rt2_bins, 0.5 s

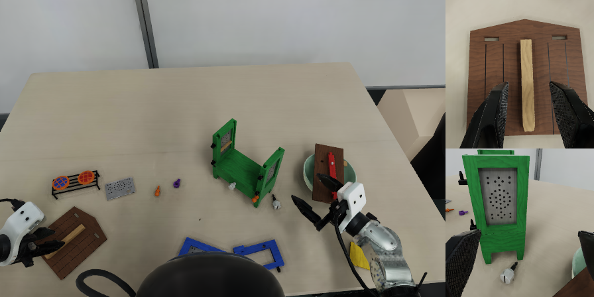R 350 -204 121, 77 64 -6, 64 -77 0, 82. L 274 345 45, 48 -43 -76, -65 -76 1, 35. Camera 19 2 671, 63 -3 -78, -2 -100 2

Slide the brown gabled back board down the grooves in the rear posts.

0 128 128 128 128 128 128 0 136 121 116 128 128 128 143
